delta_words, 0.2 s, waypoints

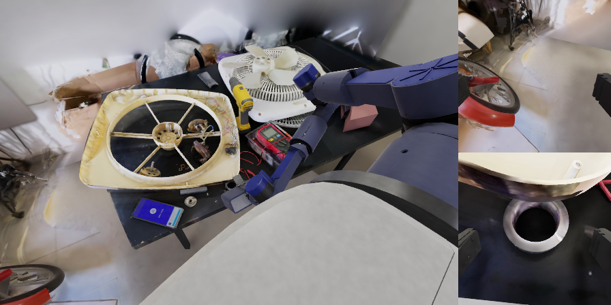R 19 705 374, -34 75 57, 86 0 51, 71. L -733 685 93, -55 56 62, 73 -3 68, 82. Base. Head -43 53. Camera 739, 0 80 60, 100 0 0

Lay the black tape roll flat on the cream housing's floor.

R left 6 down 14 away 10 tipaway 0 close 1 L right 0 B500500499
